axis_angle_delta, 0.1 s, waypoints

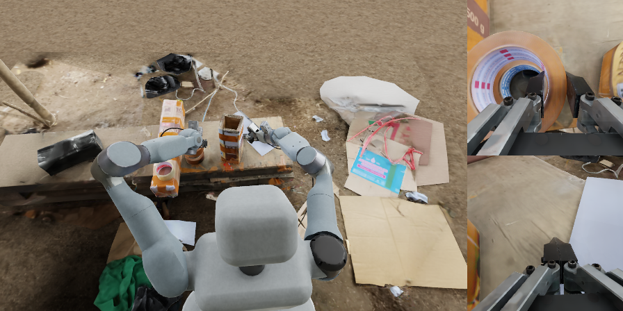R 781 -54 15, 50 66 -55, 80 -61 0, 0. L 662 165 120, 53 -7 -84, -12 -99 0, 21. Camera -139 46 1186, 56 -3 -83, -8 -100 -2

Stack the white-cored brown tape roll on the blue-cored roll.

right position: 0.1 -0.1 -0.6; rotation: 0.18 -0.62 -0.76 0.2; gripper: 0.0
left position: 0.5 0.5 -2.0; rotation: -0.23 -0.97 0.03 0.5; gripper: 0.0
